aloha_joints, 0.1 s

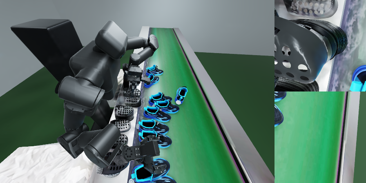R joints 25 -11 -32 -155 -3 72 43, 370 -328 209, 77 23 -59, 26 -96 -4, 108. L joints -86 41 -111 -161 168 -41 78, 121 68 184, -17 -4 -98, 20 -98 0, 81. Camera 242 -412 782, -9 65 -75, 99 13 0
[-1.494, 0.716, -1.943, -2.812, 2.934, -0.721, 1.362, 0.75, 0.440, -0.196, -0.551, -2.698, -0.058, 1.259, 0.744, 1.00]

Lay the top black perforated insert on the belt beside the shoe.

[-1.495, 0.719, -1.941, -2.813, 2.936, -0.717, 1.362, 0.69, 0.440, -0.196, -0.551, -2.698, -0.058, 1.259, 0.744, 1.00]
